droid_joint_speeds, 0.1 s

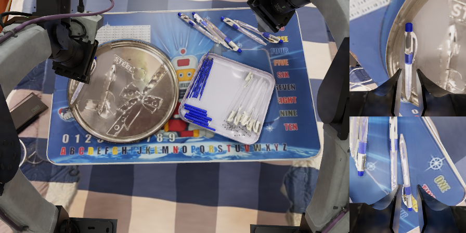R joints 3 138 118 -51 -23 -52, 524 -189 41, 28 40 -87, 84 -54 3, 23. L joints 2 110 71 -35 4 18, 371 258 26, 27 -7 -96, -30 -95 -2, 22. Camera 53 8 733, 30 3 -95, 4 -100 -2

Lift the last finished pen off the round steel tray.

[0.00, 0.01, 0.02, 0.00, 0.00, 0.00, 0.74, 0.00, 0.12, 0.04, -0.03, 0.00, 0.00, 0.75]
